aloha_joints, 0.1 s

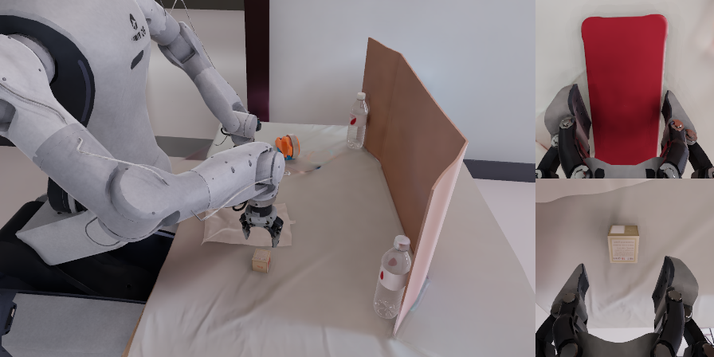R joints -40 -73 7 -73 -41 -25 73, 389 -20 96, 0 9 -100, 100 -9 0, 74. L joints 77 -41 -29 -76 -75 48 43, 267 486 11, 4 47 -88, 98 -17 -4, 84. Camera 507 -775 827, -11 81 -57, 99 14 0
[1.350, -0.720, -0.505, -1.325, -1.317, 0.829, 0.753, 0.66, -0.691, -1.276, 0.128, -1.269, -0.720, -0.430, 1.278, 0.59]

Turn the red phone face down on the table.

[1.347, -0.729, -0.500, -1.310, -1.309, 0.824, 0.746, 0.34, -0.691, -1.276, 0.128, -1.269, -0.720, -0.430, 1.278, 0.59]
